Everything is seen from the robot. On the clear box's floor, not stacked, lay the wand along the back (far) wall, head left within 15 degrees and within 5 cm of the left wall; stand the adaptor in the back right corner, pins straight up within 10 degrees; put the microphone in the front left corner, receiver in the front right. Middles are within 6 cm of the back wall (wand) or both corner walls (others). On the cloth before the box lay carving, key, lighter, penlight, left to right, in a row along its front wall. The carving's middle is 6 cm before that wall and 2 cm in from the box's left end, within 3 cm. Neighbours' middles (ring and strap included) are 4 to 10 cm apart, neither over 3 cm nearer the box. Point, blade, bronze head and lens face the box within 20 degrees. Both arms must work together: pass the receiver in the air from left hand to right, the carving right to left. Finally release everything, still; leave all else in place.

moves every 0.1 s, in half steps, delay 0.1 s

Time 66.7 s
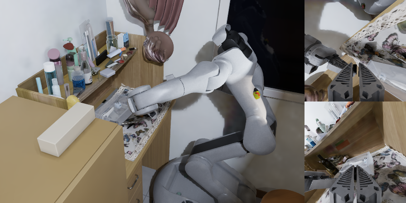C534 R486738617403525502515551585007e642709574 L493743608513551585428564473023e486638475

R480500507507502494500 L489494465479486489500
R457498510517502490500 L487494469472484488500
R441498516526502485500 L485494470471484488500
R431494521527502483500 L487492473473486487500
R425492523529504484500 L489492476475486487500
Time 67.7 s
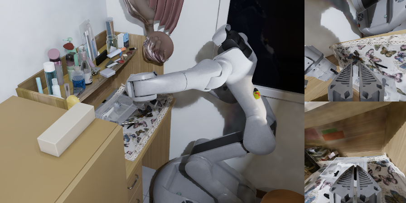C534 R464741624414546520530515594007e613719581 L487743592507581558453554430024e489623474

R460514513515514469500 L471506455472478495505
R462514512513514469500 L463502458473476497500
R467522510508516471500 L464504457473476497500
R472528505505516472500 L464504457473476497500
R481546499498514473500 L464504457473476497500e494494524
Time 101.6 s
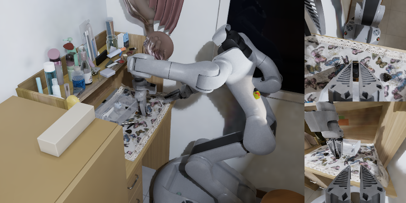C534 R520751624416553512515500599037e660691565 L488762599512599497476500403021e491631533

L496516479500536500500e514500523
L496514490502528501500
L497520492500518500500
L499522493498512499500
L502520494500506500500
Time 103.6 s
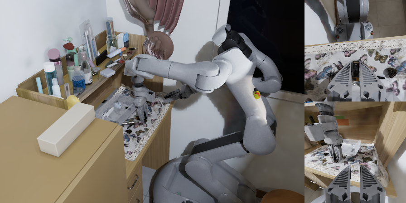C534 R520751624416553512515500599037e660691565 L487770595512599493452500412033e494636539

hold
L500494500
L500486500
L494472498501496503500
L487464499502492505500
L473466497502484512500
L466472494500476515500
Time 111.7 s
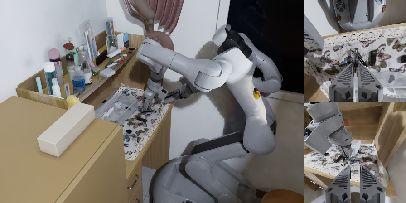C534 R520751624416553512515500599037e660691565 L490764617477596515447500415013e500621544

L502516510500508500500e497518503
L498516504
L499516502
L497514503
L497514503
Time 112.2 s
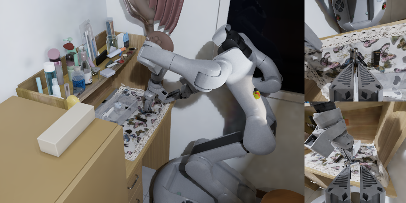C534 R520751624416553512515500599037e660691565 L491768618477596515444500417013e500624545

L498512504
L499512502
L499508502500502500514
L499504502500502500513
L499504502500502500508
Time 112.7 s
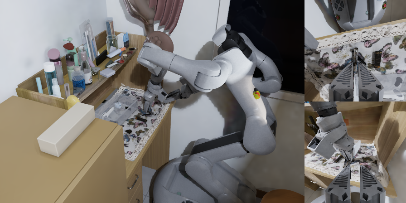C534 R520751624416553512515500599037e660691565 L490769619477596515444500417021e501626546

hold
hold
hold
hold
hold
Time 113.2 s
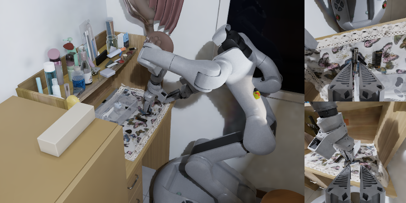C534 R520751624416553512515500599037e660691565 L490770619478596515444500417024e501626546

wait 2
L503492499
L503484497
L502472496500506500500
L500466494498510499500
L496470494496518498500
L489474495494526498500
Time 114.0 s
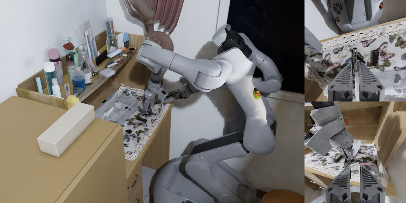C534 R520751624416553512515500599037e660691565 L491765618479597516439500421024e500623544

L480482496492532499500
L476486496492534499500
L480492496491534496495
L481494494491534496495
L481498494493536495500e500512504
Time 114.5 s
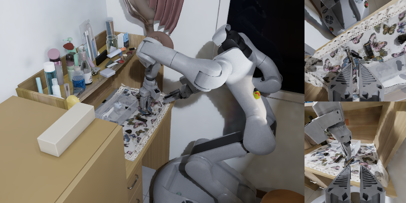C534 R520751624416553512515500599037e660691565 L487762617486598514418497443021e502620545

L483502495493536495500e498516504
L488504493493530495500
L493506495495526496500
L494504498498522495500
L494504498498520495500
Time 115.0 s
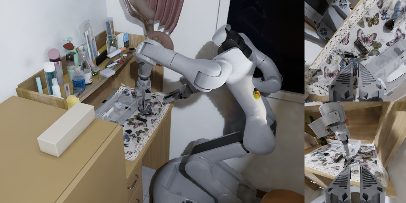C534 R520751624416553512515500599037e660691565 L483763615494599512405498469019e503623547

L494502498497518497500
L494504498496518498500
L496502498498514499500
L498502499499510497500e496510498
Le494510498
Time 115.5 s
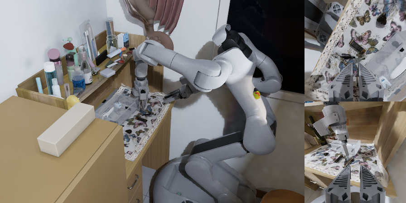C534 R520751624416553512515500599037e660691565 L481764615497599511401499484019e504625549

hold
hold
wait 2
L499504502
L499510502
L500518504
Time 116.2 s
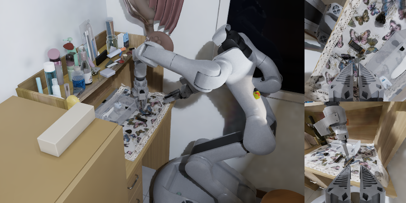C534 R520751624416553512515500599037e660691565 L481764615498599511401500485019e504627549

L500524504
L502524505
L500522504
L500516504
L500510504e493516495
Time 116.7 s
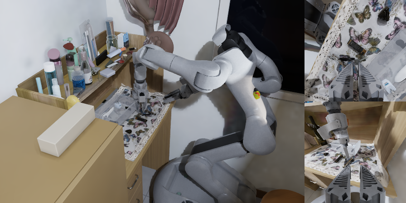C534 R520751624416553512515500599037e660691565 L481769615499599510401500485019e504630550

L500504504500500500495e492512494
L500506496498500499495
L499504497500500500494
L500502500500500500495
L502500501500500500495
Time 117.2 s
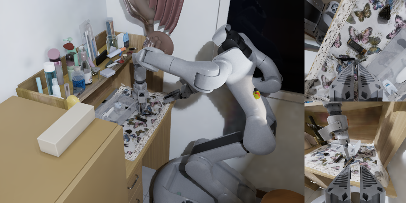C534 R520751624416553512515500599037e660691565 L480770616499599510401500486011e503632550

L504500502500500500495
L502500501500500500495
hold
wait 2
L503492499500500500507
L503484499
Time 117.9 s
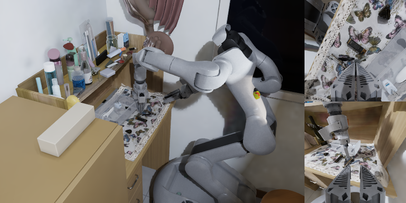C534 R520751624416553512515500599037e660691565 L481770616498599510401500486002e503632550

L496468498
L494456493
L492462492
L492472494
L494484498
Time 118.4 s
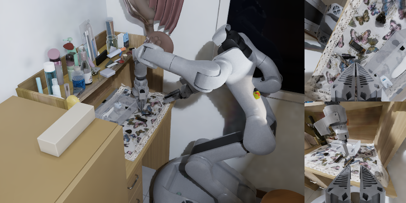C534 R520751624416553512515500599037e660691565 L481763615499599511401500486002e502627548

L496492498
L496496498
L496498498
L496498498
L496498498
L496498498
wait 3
L498498495500504500500
L498498490500510500500
L497500481500522500500
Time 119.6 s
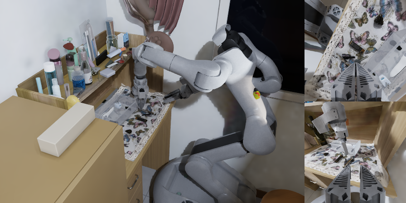C534 R520751624416553512515500599037e660691565 L481761614499599510401500488002e502625547

L496500474499530502500
L496496468500534500500
L497496466500538500500
L496496464500540500500
L498496464500540500500
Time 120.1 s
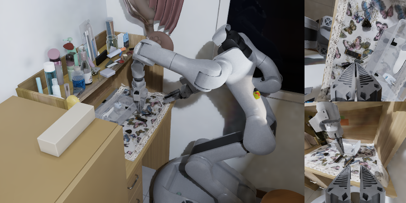C534 R520751624416553512515500599037e660691565 L480761606501600509401500517002e499620542

L497494466500540500500
L499496467500540500500
L499498467502540501500
L500500465503540499500
L500502463501540498500
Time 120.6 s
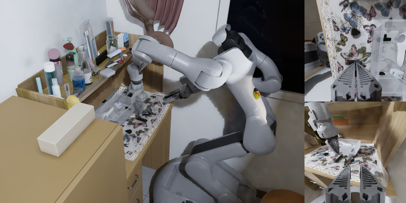C534 R520751624416553512515500599037e660691565 L479761596504600508414499551002e497615536

L501504466501540498500
L501504466501540498500e486496472
L502504464501540498500e485498470
L504508460502538496500
L502510464502536496500
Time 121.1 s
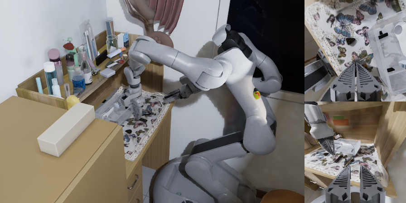C534 R520751624416553512515500599037e660691565 L478763587507600506437499578002e494613530

L502506479501522498500
L504510486501516498500
L503516484500516500500
L504518484498514499500
L506518492501508498500
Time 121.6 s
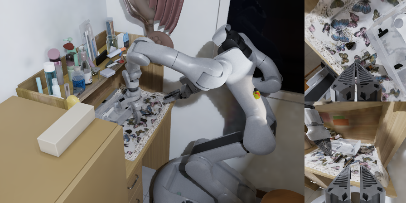C534 R520751624416553512515500599037e660691565 L477765582508599506453499588002e493614527

L504516495
L502516496
L501514498
L501514498
L501514498
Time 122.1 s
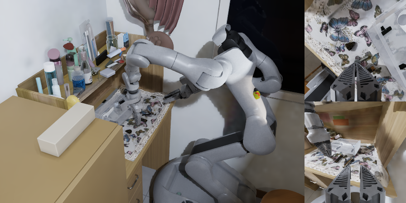C534 R520751624416553512515500599037e660691565 L478768581509599506454499589002e492616527

L502514496
L501508498498504499514
L501504498498504499513
L503504499500502500508
L503504497
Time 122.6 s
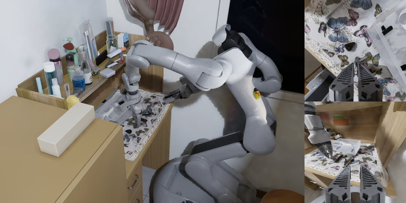C534 R520751624416553512515500599037e660691565 L477769581509599505455499589013e492617528

L503504497
hold
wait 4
L500494500
L500486500
L495464502501496503506
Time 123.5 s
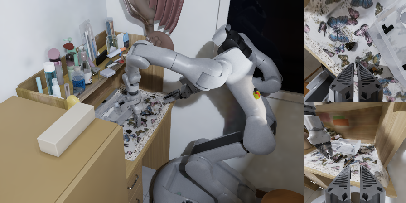C534 R520751624416553512515500599037e660691565 L478769581509599505456499590013e492616527

L494446504501494507506
L485430511505486513518
L478420517507482518516
L463420521507478525526
L455426524508476527520
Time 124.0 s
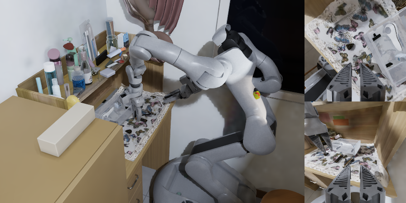C534 R520751624416553512515500599037e660691565 L475755583498600509448491585036e496605524

L451442525507478525524
L450454527507480520517
L467472516503486512513
L484486506501494507507
L489492506500496504500
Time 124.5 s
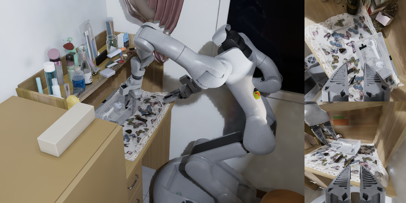C534 R520751624416553512515500599037e660691565 L465744588479597513438477575067e500597525

L493492506501496503500
L493492506
L497494503
L499496502
hold
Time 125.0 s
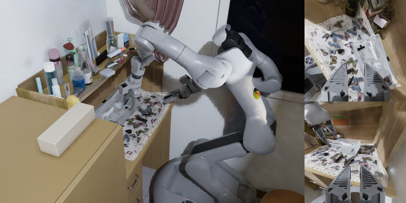C534 R520751624416553512515500599037e660691565 L463744589477597513438476574069e501597525

hold
hold
hold
hold
hold
hold
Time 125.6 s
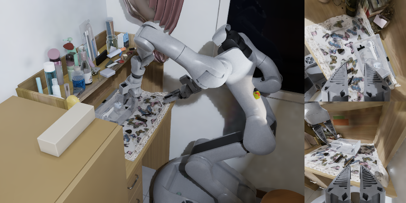C534 R520751624416553512515500599037e660691565 L463743589477597513437476574069e501597525

hold
hold
hold
hold
hold
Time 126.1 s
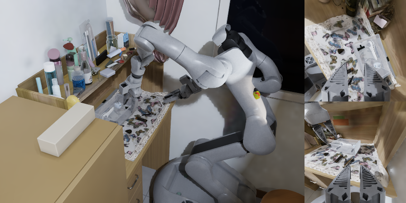C534 R520751624416553512515500599037e660691565 L463743589477597513437476574069e501597525

hold
hold
hold
hold
hold
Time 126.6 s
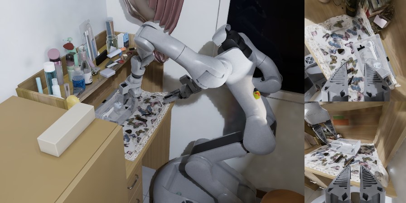C534 R520751624416553512515500599037e660691565 L463743589477597513437476574069e501597525

done
